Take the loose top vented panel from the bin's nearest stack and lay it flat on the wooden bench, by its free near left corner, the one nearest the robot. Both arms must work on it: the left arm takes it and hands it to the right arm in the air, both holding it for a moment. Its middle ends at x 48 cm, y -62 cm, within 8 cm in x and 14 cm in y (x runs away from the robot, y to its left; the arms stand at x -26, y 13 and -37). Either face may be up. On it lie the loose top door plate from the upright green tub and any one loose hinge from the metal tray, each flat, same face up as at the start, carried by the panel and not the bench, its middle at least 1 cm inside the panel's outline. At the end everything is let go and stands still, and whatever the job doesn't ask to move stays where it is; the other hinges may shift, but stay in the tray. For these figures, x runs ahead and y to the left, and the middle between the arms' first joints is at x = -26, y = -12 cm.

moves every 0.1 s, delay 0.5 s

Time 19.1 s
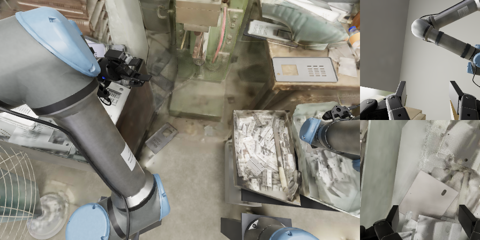C566 R638707313500600509597498522076 L472610338585462462534593485057

R500513501500506501500
R500511501
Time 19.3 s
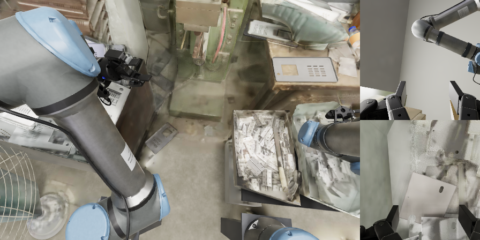C566 R638708313502599510600498501076 L472610338585462462534593485057

R500509502
R500506502
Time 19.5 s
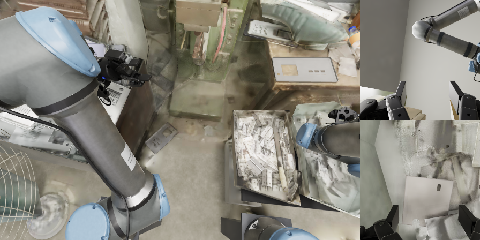C566 R638709313503599511598499483076 L472610338585462462534593485057

R500504501
hold
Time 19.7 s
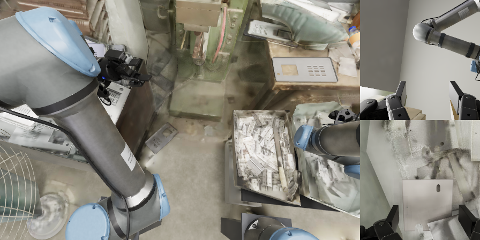C566 R638712313503599512597500474076 L472610338585462462534593485057

hold
hold
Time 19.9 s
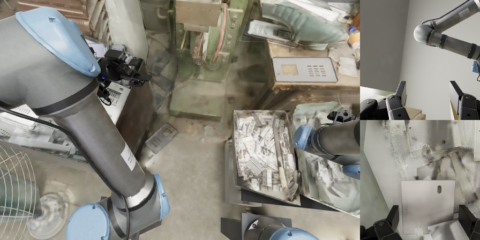C566 R638714313503599511597500474076 L472610338585462462534593485057

hold
R500500501500500500494
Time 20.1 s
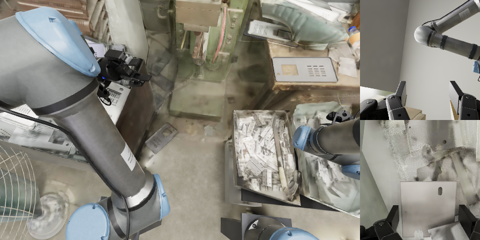C566 R638715313503599511597500474076 L472610338585462462534593485057

R500500501500500500494
R500500500500500500495
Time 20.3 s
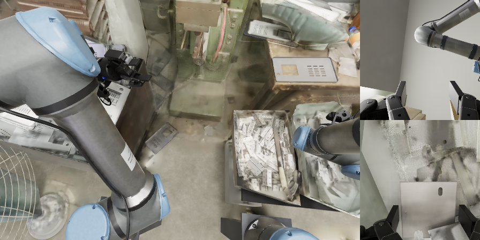C566 R638715313503599511597500474076 L472610338585462462534593485057

hold
R500501500500500500495
R500500500500500500494
R500500500500500500494
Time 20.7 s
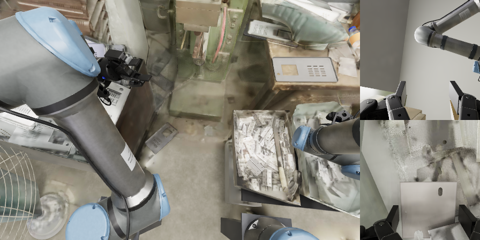C566 R638715314503599511597500474073 L472610338585462462534593485057

R500499500
hold
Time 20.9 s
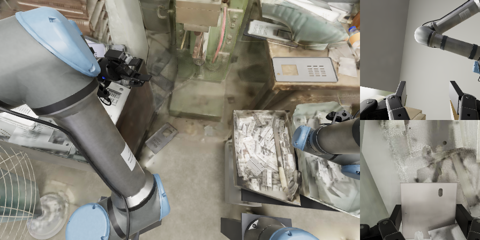C566 R638715314503599511597500474070 L472610338585462462534593485057

hold
R500494500501500499460
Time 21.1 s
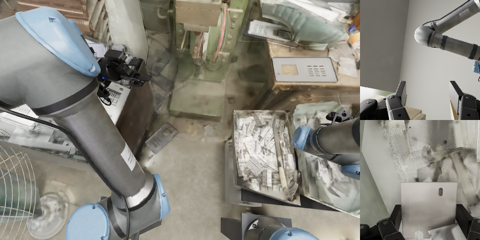C566 R638715314503599511597500474069 L472610338585462462534593485057

R500488501
R500478501
